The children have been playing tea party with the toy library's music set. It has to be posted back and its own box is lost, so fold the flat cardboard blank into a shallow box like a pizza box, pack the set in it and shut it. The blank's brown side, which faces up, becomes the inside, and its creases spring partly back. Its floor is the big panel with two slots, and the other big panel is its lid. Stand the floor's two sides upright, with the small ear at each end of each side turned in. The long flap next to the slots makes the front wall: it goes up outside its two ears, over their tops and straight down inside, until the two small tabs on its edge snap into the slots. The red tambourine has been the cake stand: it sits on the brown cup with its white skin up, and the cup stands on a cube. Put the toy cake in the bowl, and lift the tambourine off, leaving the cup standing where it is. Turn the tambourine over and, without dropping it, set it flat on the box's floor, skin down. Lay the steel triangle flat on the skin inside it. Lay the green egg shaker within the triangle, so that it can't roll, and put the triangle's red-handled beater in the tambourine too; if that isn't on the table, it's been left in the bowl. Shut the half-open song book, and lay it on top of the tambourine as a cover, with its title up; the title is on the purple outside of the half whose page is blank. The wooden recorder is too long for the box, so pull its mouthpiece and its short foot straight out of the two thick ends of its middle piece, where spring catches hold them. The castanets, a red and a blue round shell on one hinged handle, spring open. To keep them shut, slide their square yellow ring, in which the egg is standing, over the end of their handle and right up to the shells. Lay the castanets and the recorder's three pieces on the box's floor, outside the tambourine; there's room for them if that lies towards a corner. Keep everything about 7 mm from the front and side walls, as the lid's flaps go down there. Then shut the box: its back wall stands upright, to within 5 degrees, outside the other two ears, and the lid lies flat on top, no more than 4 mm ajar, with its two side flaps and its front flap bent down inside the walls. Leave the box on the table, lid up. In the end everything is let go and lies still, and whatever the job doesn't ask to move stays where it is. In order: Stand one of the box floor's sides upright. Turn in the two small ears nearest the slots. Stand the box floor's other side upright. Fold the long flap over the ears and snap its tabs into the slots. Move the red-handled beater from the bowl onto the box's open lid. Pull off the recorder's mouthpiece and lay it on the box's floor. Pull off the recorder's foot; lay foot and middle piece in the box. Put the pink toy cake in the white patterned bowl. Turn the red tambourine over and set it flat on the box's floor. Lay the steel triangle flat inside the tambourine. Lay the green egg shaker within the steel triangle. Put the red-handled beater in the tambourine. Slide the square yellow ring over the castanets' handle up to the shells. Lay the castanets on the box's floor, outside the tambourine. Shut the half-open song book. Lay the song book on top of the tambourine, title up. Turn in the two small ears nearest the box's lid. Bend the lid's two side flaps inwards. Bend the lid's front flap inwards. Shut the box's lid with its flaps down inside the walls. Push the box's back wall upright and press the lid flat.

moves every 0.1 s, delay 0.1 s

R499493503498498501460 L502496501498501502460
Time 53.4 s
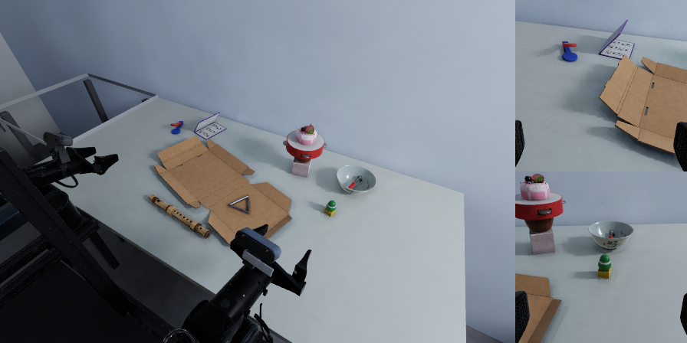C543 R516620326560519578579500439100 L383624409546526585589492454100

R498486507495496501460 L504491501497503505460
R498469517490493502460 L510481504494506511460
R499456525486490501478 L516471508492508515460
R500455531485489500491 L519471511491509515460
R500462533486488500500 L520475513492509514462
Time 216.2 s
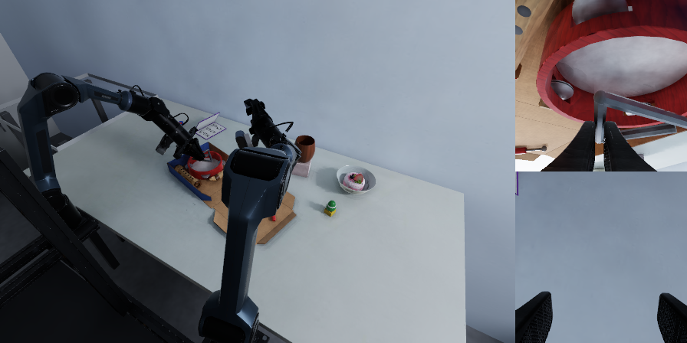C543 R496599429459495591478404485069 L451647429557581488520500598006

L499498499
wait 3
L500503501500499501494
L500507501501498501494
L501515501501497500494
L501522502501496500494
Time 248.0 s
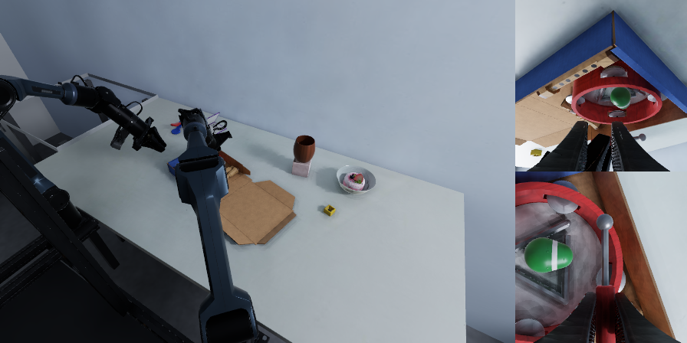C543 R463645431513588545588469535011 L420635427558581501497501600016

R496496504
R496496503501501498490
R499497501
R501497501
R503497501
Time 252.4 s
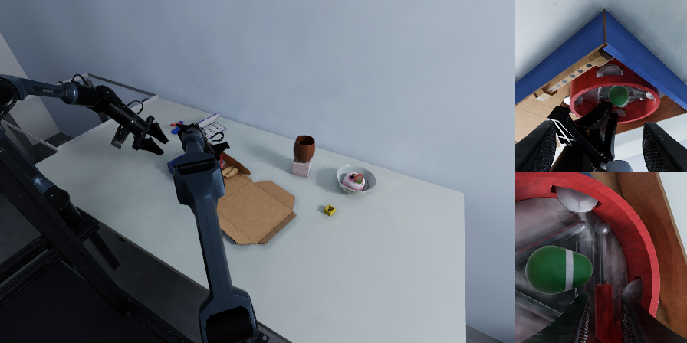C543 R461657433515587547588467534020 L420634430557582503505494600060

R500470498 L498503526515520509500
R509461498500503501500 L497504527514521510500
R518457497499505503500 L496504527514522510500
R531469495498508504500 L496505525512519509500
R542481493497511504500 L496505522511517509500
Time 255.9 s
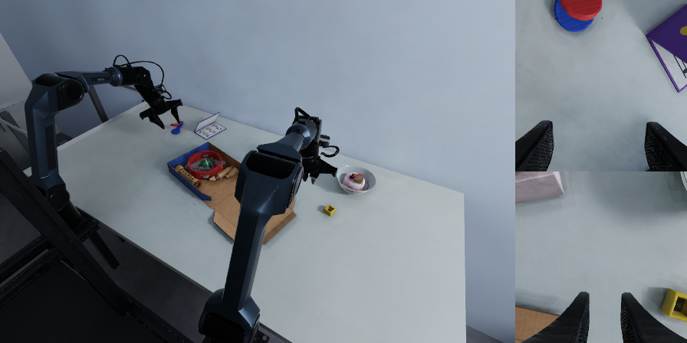C543 R545643393520596518583493444020 L415640477519596523596478514061

R517498472500512505500 L491503516505509509500
R514498472500512505500 L491503517505510509500
R513498473500512505500 L491502518505510509500
R513498477500511505500 L492502516505509508500
R508497484501508504500 L493501512503506506500
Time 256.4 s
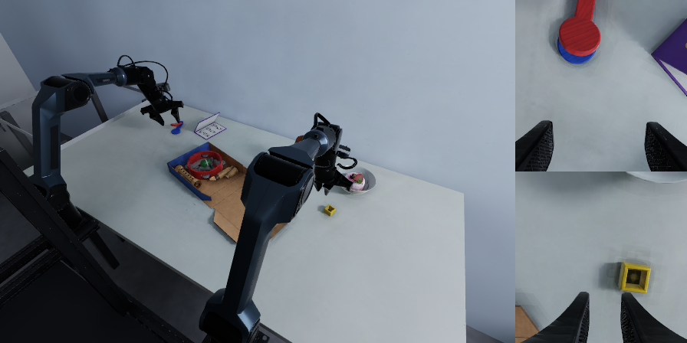C543 R552643383518597514573496432020 L413641482513595527599486500061

R505498487501506504500 L493501513504507507500
R503498488500505504500 L492502514504507507500
R503498489500505503500 L492502515504508508500
R502498490500505503500 L492502514503507507500
R501498490500505503500 L492501513503506507500
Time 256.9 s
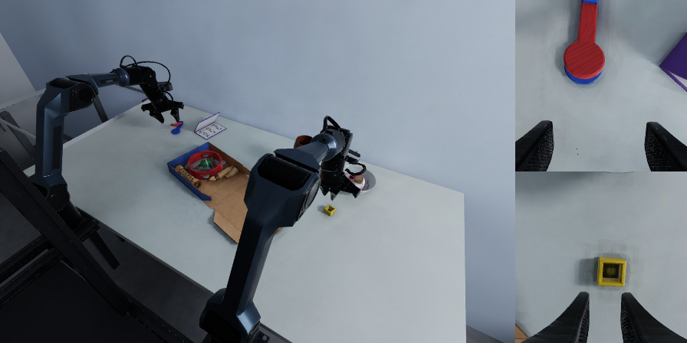C543 R555643379517598513569498428020 L411642486510595529599493490061

R500498493500503503500 L494501509502504505500
R498497495500502502500 L494501509503504505500
R497497496 L493501510503505506500
R497498497 L494500511503504506500
R497498497 L495500509502503504500
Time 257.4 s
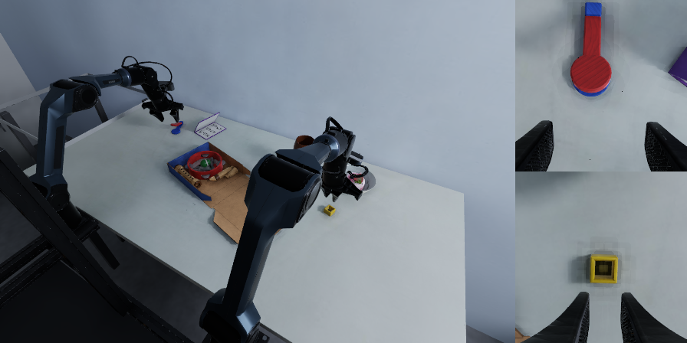C543 R556643378516598513568499426020 L410643489507595532599498484061

R497498498 L496500506501501503500
R498498498 L496500504
R498499498 L496500503
L496500503
L497500503
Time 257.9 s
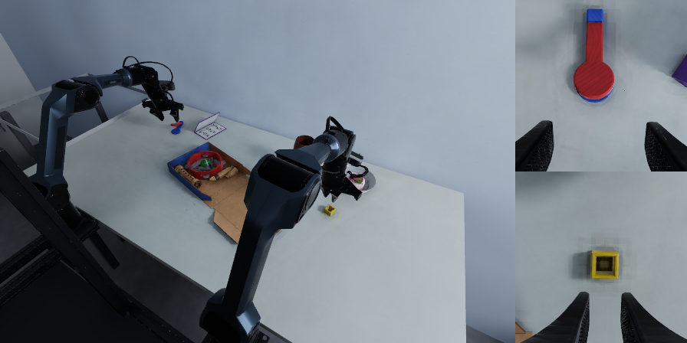C543 R555643377515598513567499426020 L410643489506595532599500483061

L497500503
L498500502
hold
hold
hold
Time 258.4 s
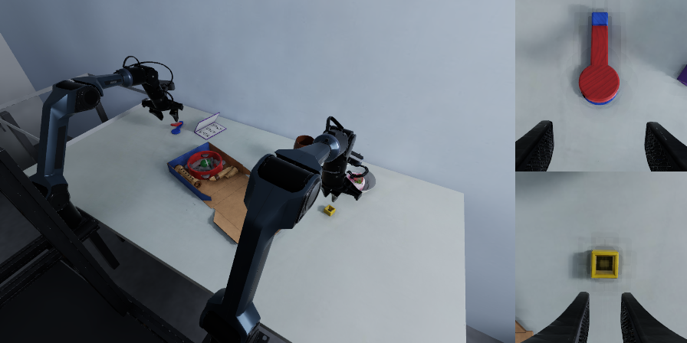C543 R555643377515598513567500426020 L409643490505595532599501483061

hold
R501504501500500500526 L501503502
R502509502500500500526 L501507505501500499500
R504519504500501500514 L501517508
R506528506 L502525512
R507533507 L503530513
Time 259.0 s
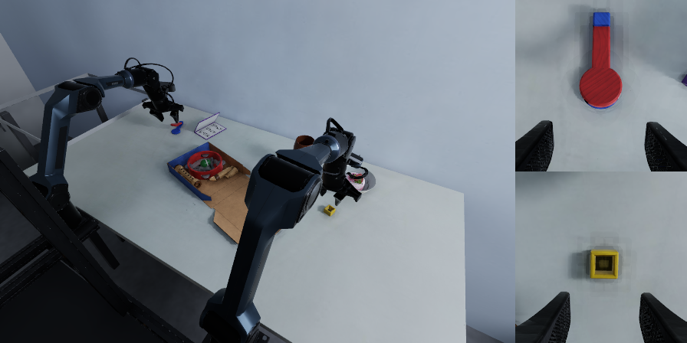C543 R555646377515598512566500425045 L409647492504595532599501483061

R507532506 L504529512
R507527506 L504522512
R506522506 L504516511
R506518506 L504511510
R505515505 L503509509
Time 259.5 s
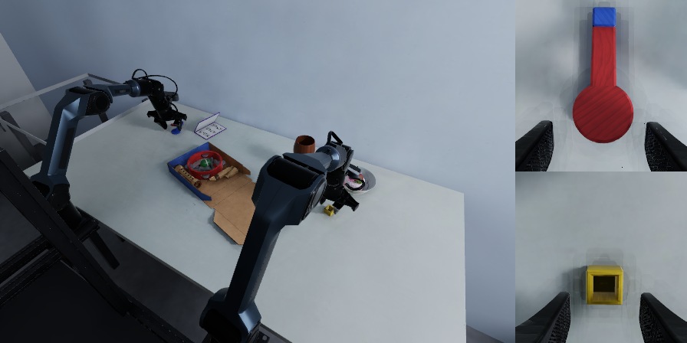C543 R557656379514598512566500425045 L409658495504595531599501483061

R504514504 L503507508
R504513504 L503506508
R503510503 L503504506
R503510503 L503504506
R503511503 L503504506
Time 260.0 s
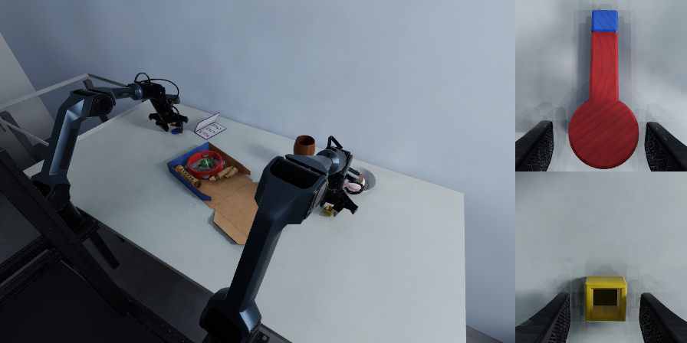C543 R557659379514598512566500425045 L409661496504595531599501483061

R503510503 L503504506
R503508503 L503502505
R503506502 L503499504
R503504502 L503498504
R502504502 L503498504
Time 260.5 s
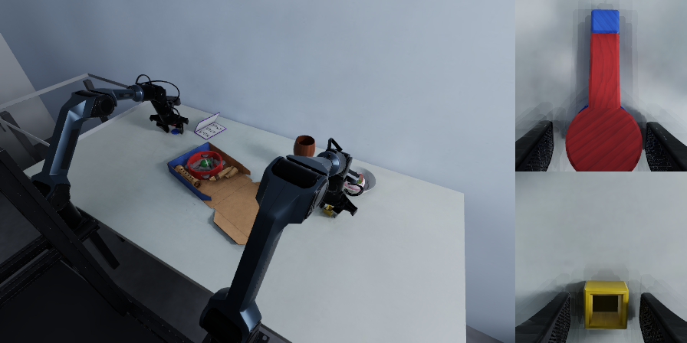C543 R557661379514598512566500425045 L409663497504595531599501483061

R502504503 L503498503
R502503502 L502498502
R501502501
hold
hold
